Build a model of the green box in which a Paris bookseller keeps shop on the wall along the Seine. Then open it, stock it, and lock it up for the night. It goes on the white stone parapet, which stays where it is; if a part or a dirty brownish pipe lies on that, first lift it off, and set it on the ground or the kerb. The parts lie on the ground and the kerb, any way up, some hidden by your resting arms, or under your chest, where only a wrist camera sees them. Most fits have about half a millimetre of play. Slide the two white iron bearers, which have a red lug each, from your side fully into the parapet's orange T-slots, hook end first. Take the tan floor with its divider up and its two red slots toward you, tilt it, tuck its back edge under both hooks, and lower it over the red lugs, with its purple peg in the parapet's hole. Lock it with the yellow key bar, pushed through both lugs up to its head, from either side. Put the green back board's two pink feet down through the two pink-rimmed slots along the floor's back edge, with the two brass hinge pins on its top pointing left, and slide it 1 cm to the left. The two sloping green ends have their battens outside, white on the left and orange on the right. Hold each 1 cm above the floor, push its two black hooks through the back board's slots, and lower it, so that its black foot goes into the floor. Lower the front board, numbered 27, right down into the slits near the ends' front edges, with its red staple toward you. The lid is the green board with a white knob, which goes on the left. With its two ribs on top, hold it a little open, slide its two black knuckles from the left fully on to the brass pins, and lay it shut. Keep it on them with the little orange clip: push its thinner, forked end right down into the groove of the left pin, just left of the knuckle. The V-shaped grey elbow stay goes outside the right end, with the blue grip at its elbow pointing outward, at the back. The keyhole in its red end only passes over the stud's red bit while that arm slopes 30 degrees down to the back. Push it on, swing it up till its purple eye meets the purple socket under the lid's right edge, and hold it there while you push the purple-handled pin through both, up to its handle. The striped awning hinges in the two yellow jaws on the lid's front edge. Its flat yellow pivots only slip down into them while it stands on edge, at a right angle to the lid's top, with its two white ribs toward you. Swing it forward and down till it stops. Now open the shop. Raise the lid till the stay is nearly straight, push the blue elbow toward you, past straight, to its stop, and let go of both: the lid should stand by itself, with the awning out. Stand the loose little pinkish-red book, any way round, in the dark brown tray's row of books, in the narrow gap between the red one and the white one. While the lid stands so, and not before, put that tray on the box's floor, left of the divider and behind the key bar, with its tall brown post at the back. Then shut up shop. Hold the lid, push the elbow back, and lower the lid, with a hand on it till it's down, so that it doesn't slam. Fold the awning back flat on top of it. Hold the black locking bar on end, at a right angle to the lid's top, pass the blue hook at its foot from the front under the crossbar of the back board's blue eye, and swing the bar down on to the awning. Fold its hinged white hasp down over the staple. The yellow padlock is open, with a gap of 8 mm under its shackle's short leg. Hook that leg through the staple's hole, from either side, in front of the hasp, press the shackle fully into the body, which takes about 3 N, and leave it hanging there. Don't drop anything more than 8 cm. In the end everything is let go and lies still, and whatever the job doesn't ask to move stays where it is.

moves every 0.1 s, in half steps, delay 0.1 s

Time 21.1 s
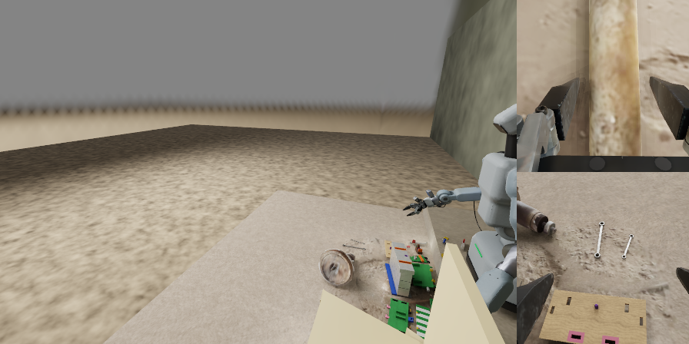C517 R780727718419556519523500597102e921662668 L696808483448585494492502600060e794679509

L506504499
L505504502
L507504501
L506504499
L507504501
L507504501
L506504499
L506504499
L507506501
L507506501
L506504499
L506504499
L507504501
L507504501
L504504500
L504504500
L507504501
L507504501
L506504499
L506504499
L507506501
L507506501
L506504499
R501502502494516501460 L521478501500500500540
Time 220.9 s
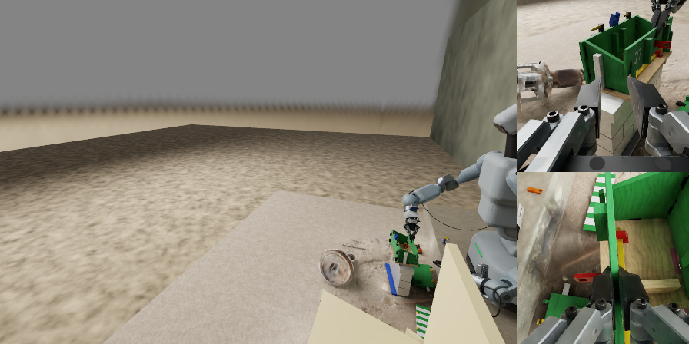C517 R748738626478570432405500530006e847660703 L743726564469515594595508530023e839665488

R502514499
R500514500
R502516499
R502518499
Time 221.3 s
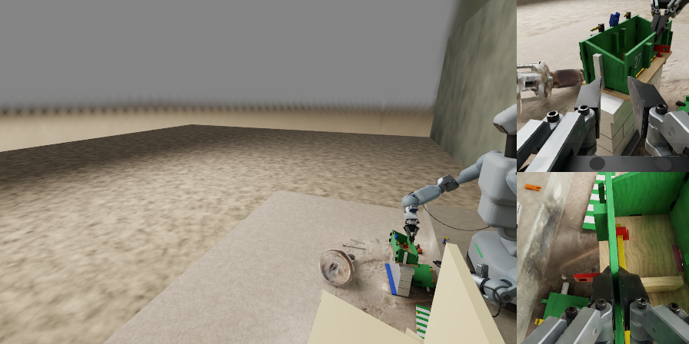C517 R748740626478570432405500530006e846661702 L743726564469515594595508530023e839665488

R500512500
R500512500
R500514500
R501516502
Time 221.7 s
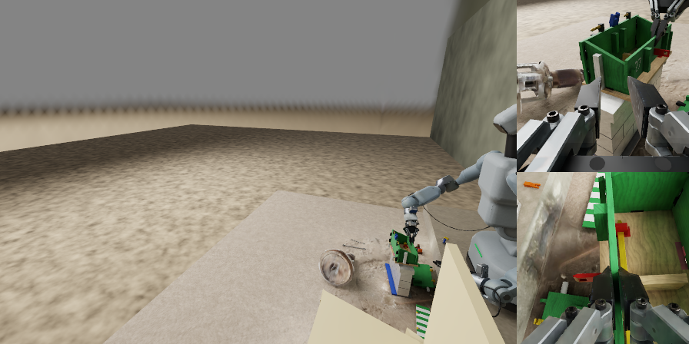C517 R748743625478570432405500530006e846662702 L743726564469515594595508530023e839665488

R501516502
R501516502
R501516502
R501516502
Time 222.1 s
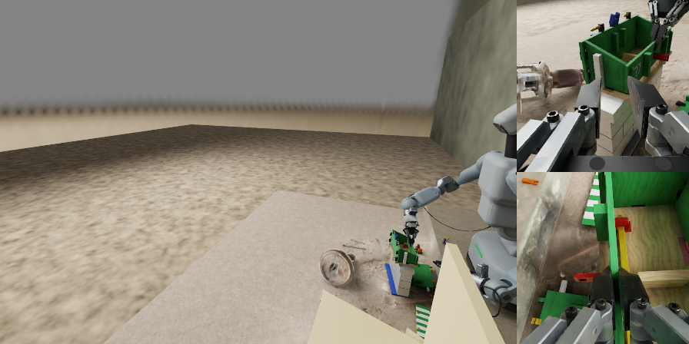C517 R748745626478570432405500530006e846663701 L743726564469515594595508530023e839665488

R501518502
R501516502
R501510502
R501506502
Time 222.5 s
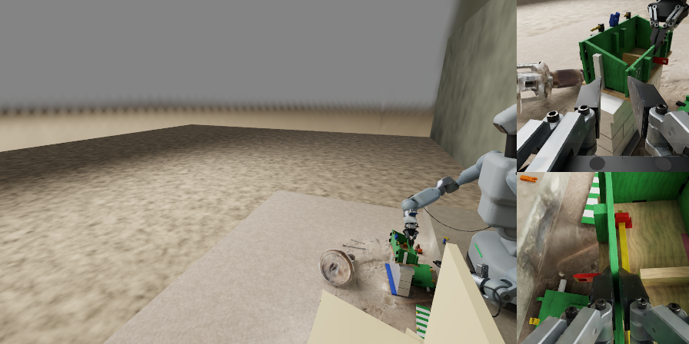C517 R748747626478570432405500530006e845663700 L743726564469515594595508530023e839665488

R501506502
R501506502
R501506502
R501506502
R502506504
R502506504
R501504502500500500514
R500502500500500500510
R500502500500500500508
hold
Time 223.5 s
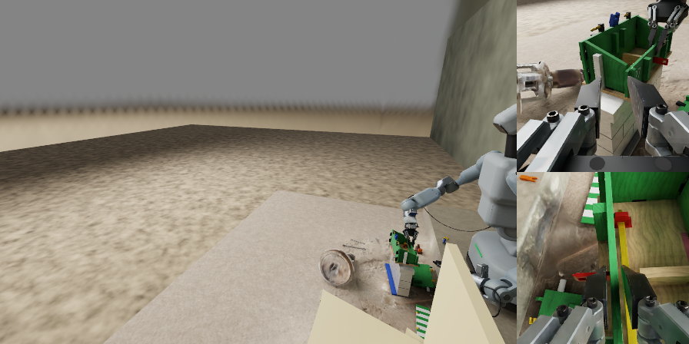C517 R748748626478570432405500530015e845663700 L743726564469515594595508530023e839665488

hold
hold
R507480519 L497502504507488492522
R513460540 L497502508514476484522
R514448556497506504500 L503506510514476484515
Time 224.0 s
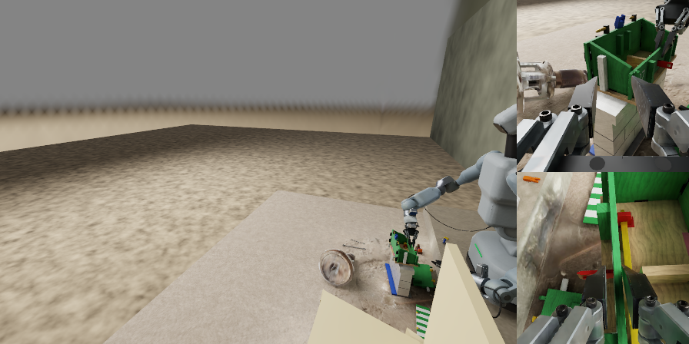C517 R750746628479570432405501530015e847662702 L742726564464513592593503536035e841665490

R513446554494512510500 L503508510513478485500e543512539
R518458547494512510500 L499504507511482486500e537510535
R525470548492512511500 L501504506509482487500
R526472554488516512500 L497504504507482488500
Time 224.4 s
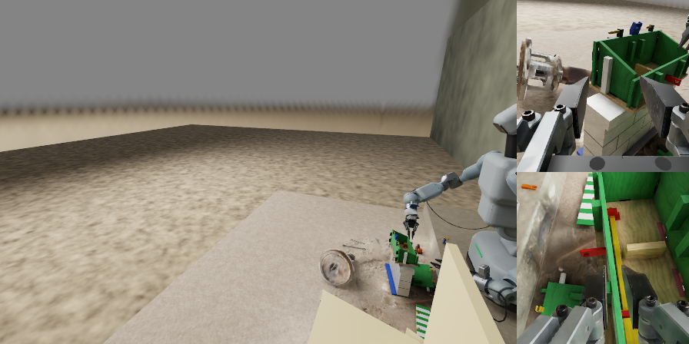C517 R752736639470566431407496537015e858657708 L742727566452510587587490549044e849667496

R532478562488518512500 L504508509508482485500
R522486536493510508500 L504504507505490491500
R522492536493510508500 L506506508504492489500e509484487
R525486548488516512500 L502510508503486483500e512480483
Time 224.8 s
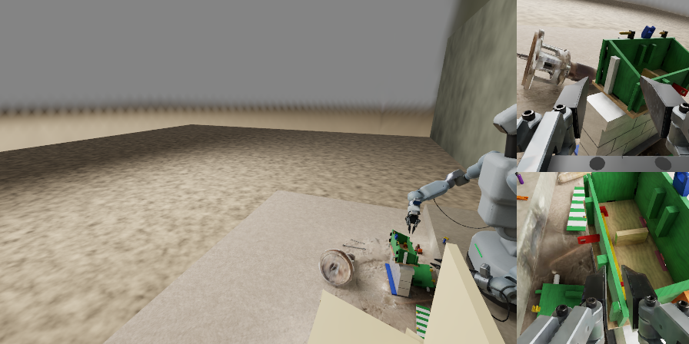C517 R757732649458557430412492546015e871653711 L741728567444511582580481557044e854667500

R538498568489518510500 L512516516504486480500
R526500543494512505500e543492497 L511506513504492489500
R524502544495512507500e539494494 L507508510503492488500e507486488
R528498553490516512500 L504514509500488482500e509480482
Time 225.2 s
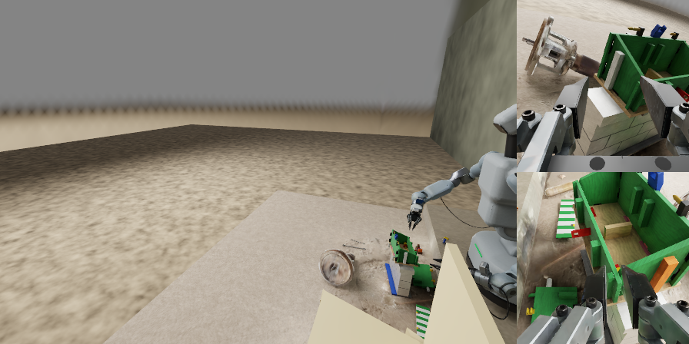C517 R762730658447549431418489556015e881649711 L742730568438516577572471563044e857664498

R539508570489520510500 L515516517501488479500
R526508545494512505500 L511506513503492488500
R526508545495512507500 L509508514500492487500e505486487
R529498555489516514500 L508518512498490481500e502482481
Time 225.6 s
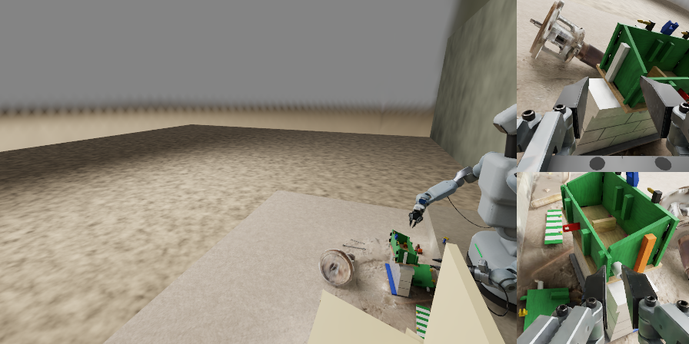C517 R768730668437540434425487565015e888647711 L742733570435523572563463569044e859661497

R540510567489518510500 L517518521499492480500
R539508566487522511500 L515520522496490478500
R537500567486524513500e536516474 L516524523491488473500
R534506552491518509500e532522471 L512514521495492480500e496486482
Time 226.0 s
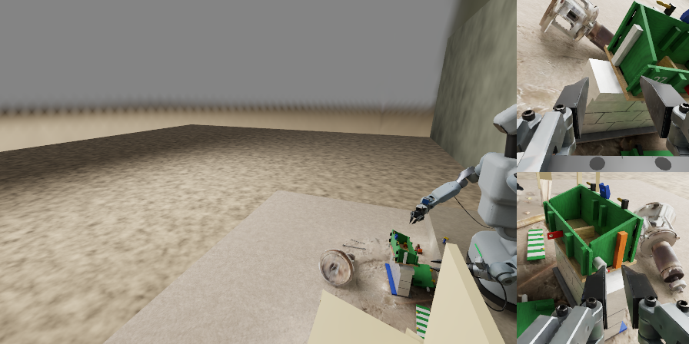C517 R774729680424526440436487575015e893647709 L744738573434537566550457575044e861659496

R516504528495508504500 L516518523492496479500e485490474
R502500508 L521534525484496472500
L524532535482496471500
Re511514486 L520530537481498474500
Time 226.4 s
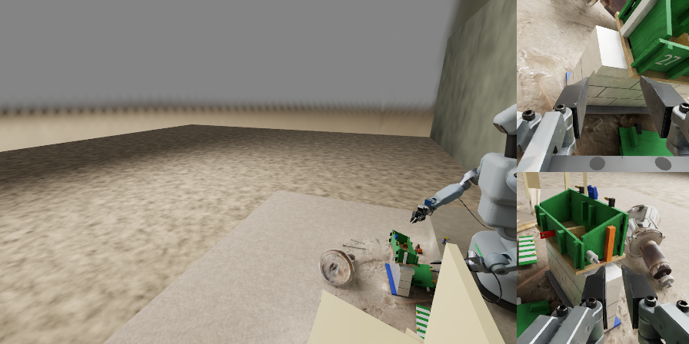C517 R777730685421522443440487579015e897649705 L748745576440555558538456581044e860658494

Re513516480 L520530537478502477500e470524501
L520532537476504478500e458530500
L521532539472508480500
L519532540473510482500
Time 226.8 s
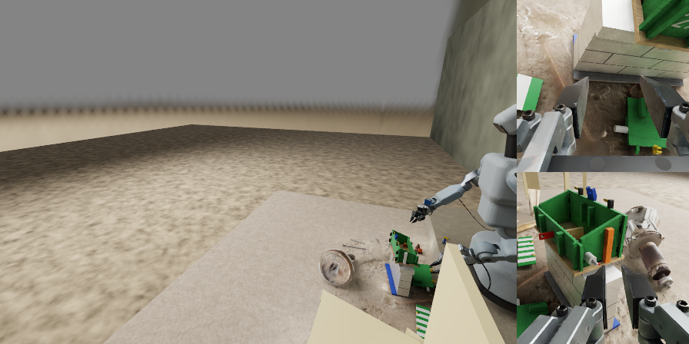C517 R777729685420522444440487579015e898652703 L752754581452575546532466589044e854663495

Re510514484 L519532540473510486500e445544520
Re512518479 L519534535470512488500e436544520
L525538537469516491500
R500498504 L520538537470516493500
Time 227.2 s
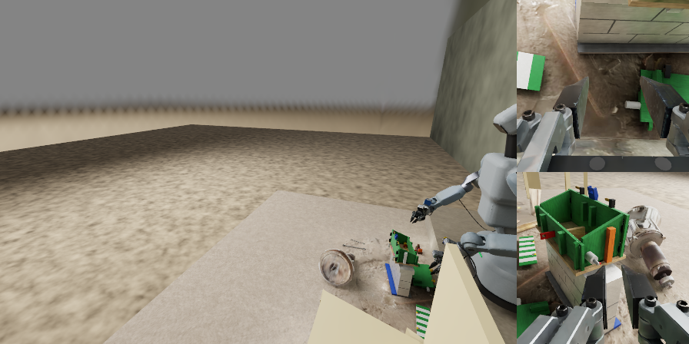C517 R777730685421522443440487579015e899654701 L756761587463588530536484592044e843672500

L526544539471516494500e384532499
Re509514482 L523546538472518498500
Re509518478 L534552546486510498500
R497498504 L534556546
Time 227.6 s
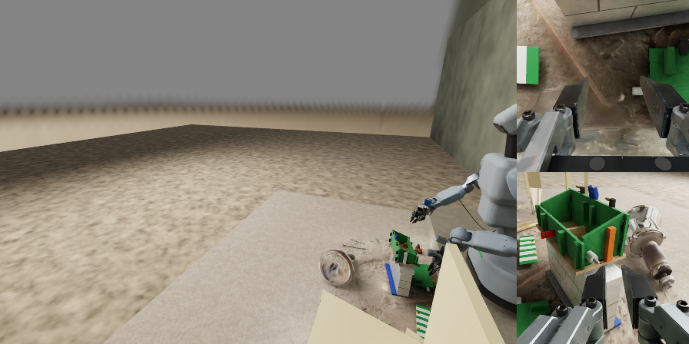C517 R777730685421522443440487579015e900655699 L761770596468594516545500589044e825679504

L535560541e464514522
L523538524e450506502
Re506514481 L519534524
Re507518479 L523544538
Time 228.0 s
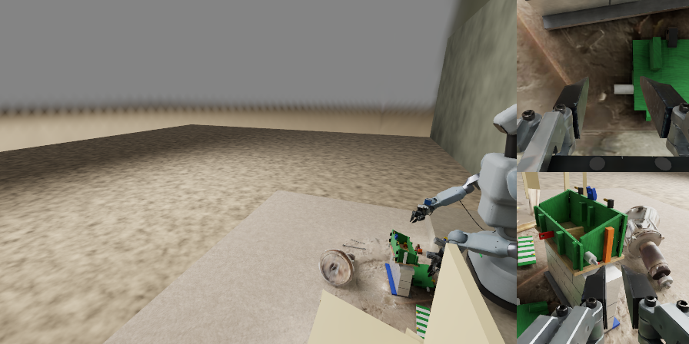C517 R777730685421522443440487579015e900657698 L765778602469594515545500589044e820682509

L531550545e475516536
L521536525e467508518
L511526522
Re505514482 L511524523
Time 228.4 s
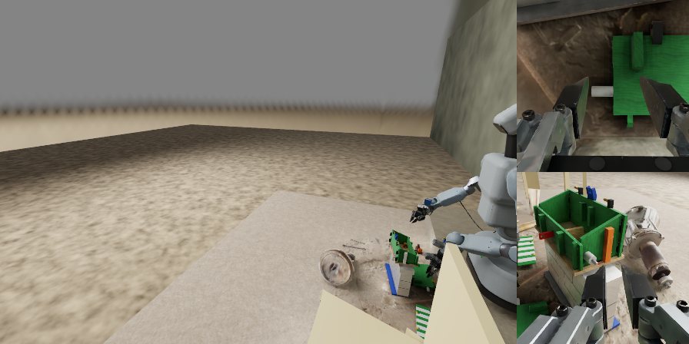C517 R777730685420522443440487579015e901659695 L769786610469594515545500589044e816685515

Re506516479 L513522527
R499498503 L511518519e472504516
L507516514e467502510
L503512512
